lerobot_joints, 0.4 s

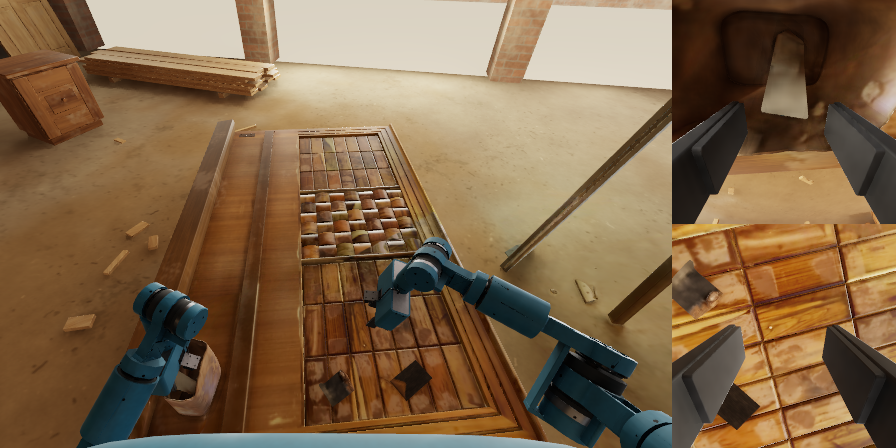R joints 143 -89 26 69 51 -76 155, 518 -99 150, 11 33 -94, 99 -15 6, 50. L joints -94 -98 121 -114 17 127 69, 365 363 144, 0 19 -98, -100 3 1, 52. Torso joints 29. Base. Camera 60 1 891, 74 0 -68, 0 -100 1
{"right_j1.pos": 142.6, "right_j2.pos": -89.4, "right_j3.pos": 25.6, "right_j4.pos": 68.6, "right_j5.pos": 51.3, "right_j6.pos": -75.9, "right_j7.pos": 155.0, "right_grip.pos": 70, "left_j1.pos": -94.4, "left_j2.pos": -97.6, "left_j3.pos": 120.9, "left_j4.pos": -114.1, "left_j5.pos": 16.7, "left_j6.pos": 126.6, "left_j7.pos": 69.3, "left_grip.pos": 72, "t1.pos": 28.9, "forward.pos": 0.0, "left.pos": 0.0, "turn_left.pos": 0.0}

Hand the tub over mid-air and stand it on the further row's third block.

{"right_j1.pos": 141.6, "right_j2.pos": -92.2, "right_j3.pos": 32.0, "right_j4.pos": 67.1, "right_j5.pos": 46.7, "right_j6.pos": -77.3, "right_j7.pos": 156.6, "right_grip.pos": 62, "left_j1.pos": -95.5, "left_j2.pos": -97.8, "left_j3.pos": 119.8, "left_j4.pos": -117.5, "left_j5.pos": 14.8, "left_j6.pos": 129.9, "left_j7.pos": 71.0, "left_grip.pos": 71, "t1.pos": 29.0, "forward.pos": 0.0, "left.pos": 0.1, "turn_left.pos": 0.0}
